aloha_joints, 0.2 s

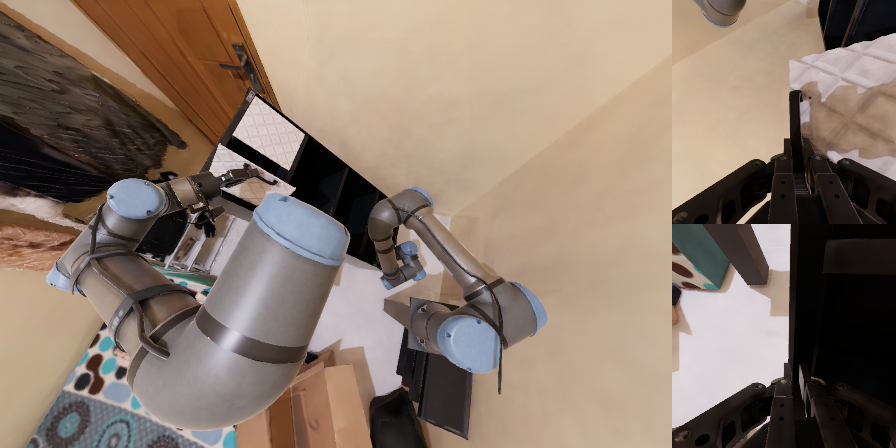R joints -54 -195 -111 42 121 -55, 246 -119 374, -22 48 -85, 97 8 -21, 11. L joints -12 -59 -135 -118 38 264, 365 354 1102, 69 -57 -45, 9 69 -72, 13. Camera 71 -20 1598, 31 15 -94, 18 -98 -10
[-0.218, -1.034, -2.350, -2.067, 0.657, 4.608, 0.15, -0.950, -3.405, -1.935, 0.738, 2.118, -0.964, 0.12]

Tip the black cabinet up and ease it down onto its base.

[-0.227, -1.015, -2.355, -2.067, 0.651, 4.594, 0.00, -0.953, -3.404, -1.938, 0.740, 2.117, -0.968, 0.12]
